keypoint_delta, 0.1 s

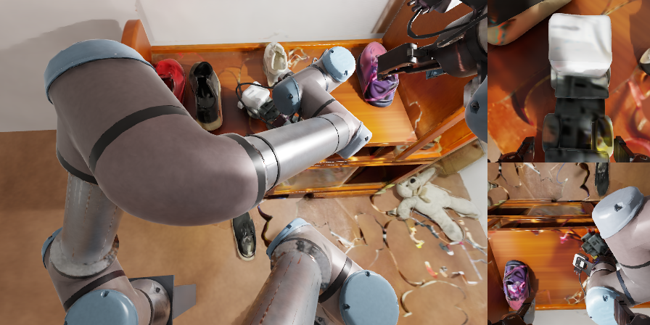R 294 339 332, -3 88 48, -100 -1 -5, 87. L 146 705 488, -25 95 18, 62 1 78, 87. Camera 1420, 2 91 41, 100 -2 0

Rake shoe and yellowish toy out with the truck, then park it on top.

L504473497505500504499501497
